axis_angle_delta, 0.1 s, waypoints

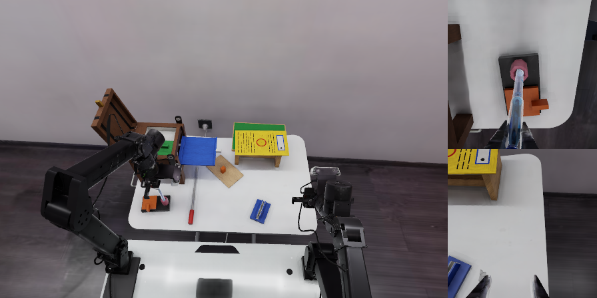R 200 -305 229, 74 0 -67, 0 -100 0, 30. L 243 219 152, -4 -4 -100, -100 0 4, 10. Camera -185 -49 1007, 57 4 -82, 3 -100 -2

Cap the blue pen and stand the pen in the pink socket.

right position: 0.0 0.0 0.0; rotation: -0.66 0.34 -0.67 0.8; gripper: 3.0
left position: -0.1 0.1 -0.6; rotation: -0.47 -0.85 0.22 1.2; gripper: 0.0
